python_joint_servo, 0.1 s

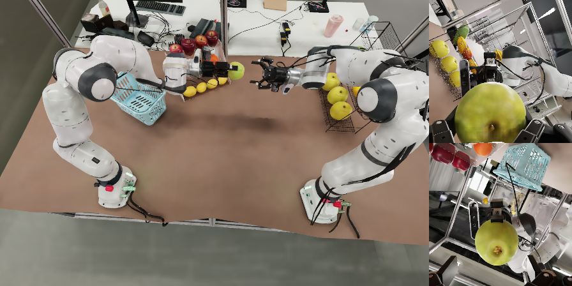R joints 9 9 6 -131 105 97 13, 478 -129 357, -1 100 9, -91 3 -42, 89. L joints -26 21 -13 -111 -113 117 75, 475 -61 359, -3 -100 2, -43 3 90, 79. Camera -286 2 1112, 44 2 -90, 7 -100 1
right.servo_j([0.160, 0.158, 0.100, -2.280, 1.827, 1.686, 0.229])
right.gripper.move(0.089)
left.servo_j([-0.450, 0.370, -0.220, -1.943, -1.969, 2.038, 1.311])
left.gripper.move(0.079)

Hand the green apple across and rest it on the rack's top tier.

right.servo_j([0.166, 0.163, 0.105, -2.276, 1.849, 1.704, 0.224])
left.servo_j([-0.454, 0.389, -0.224, -1.929, -2.003, 2.039, 1.353])
left.gripper.move(0.039)
